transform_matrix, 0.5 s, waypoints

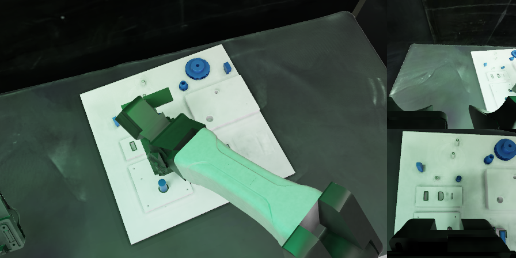R 410 -36 49, 43 1 -90, 10 -99 4, 9. L 340 254 222, 76 1 -66, 1 -100 0, 73. Camera 157 -8 767, 40 -13 -91, -31 -95 0
right matrix: 0.899 0.096 0.428 0.410 0.102 -0.995 0.008 -0.036 0.426 0.037 -0.904 0.049; gripper: 0.009
left matrix: 0.655 0.013 0.756 0.340 0.010 -1.000 0.009 0.254 0.756 0.002 -0.655 0.222; gripper: 0.073

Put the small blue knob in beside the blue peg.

right matrix: 0.904 0.096 0.417 0.410 0.110 -0.994 -0.008 -0.035 0.414 0.053 -0.909 0.036; gripper: 0.000
left matrix: 0.657 0.011 0.754 0.340 0.008 -1.000 0.008 0.254 0.754 0.000 -0.657 0.222
